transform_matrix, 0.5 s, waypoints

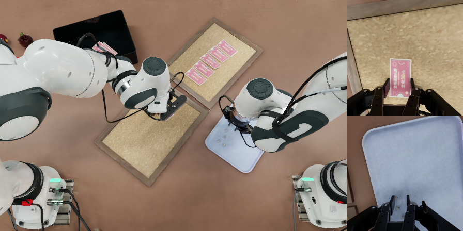R 226 -219 26, 0 0 -100, -73 -69 -1, 29. L 309 78 15, 0 0 -100, -69 72 0, 47. Camera -91 12 1038, 34 1 -94, 0 -100 -1
right matrix: 0.686 -0.727 0.004 0.226 -0.727 -0.686 0.004 -0.219 0.000 -0.006 -1.000 0.026; gripper: 0.029
left matrix: -0.719 -0.695 -0.002 0.309 -0.695 0.719 -0.003 0.078 0.003 -0.001 -1.000 0.015; gripper: 0.047

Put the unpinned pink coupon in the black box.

right matrix: 0.691 -0.723 0.001 0.290 -0.723 -0.691 0.000 -0.186 0.001 -0.001 -1.000 0.063
left matrix: -0.722 -0.692 -0.004 0.342 -0.692 0.722 0.004 0.112 0.000 0.005 -1.000 0.086; gripper: 0.007
